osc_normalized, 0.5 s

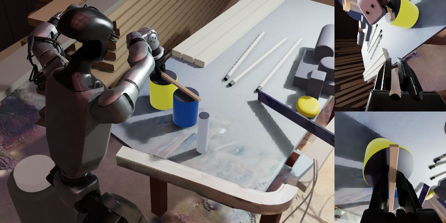R 347 53 128, 28 -5 -96, 96 -4 28, 11. L 298 256 203, 53 -63 -57, -56 25 -79, 10. Camera -428 -830 957, 51 56 -65, 74 -67 0

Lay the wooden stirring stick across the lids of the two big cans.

[0.003, -0.001, 0.003, -0.001, -0.013, -0.008, 0.31, 0.000, 0.000, 0.000, 0.000, 0.000, 0.000, 0.73]
